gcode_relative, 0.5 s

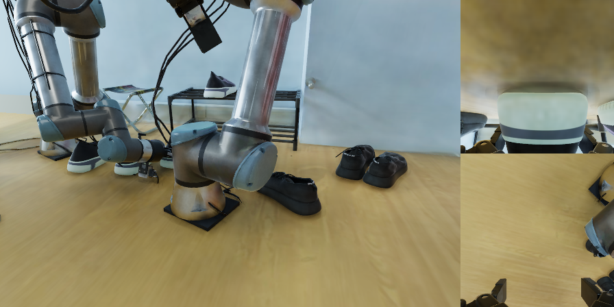R -214 -621 420, 31 -38 -87, 78 62 0, 88. L 195 -107 39, 92 13 -36, -13 99 0, 88. Camera -482 -831 426, 76 53 -38, 57 -82 -1

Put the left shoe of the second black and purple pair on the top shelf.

T2 G91 G1 X2.1 Y0.0 Z0.0 A-0.2 B0.1 C0.2 S47.6
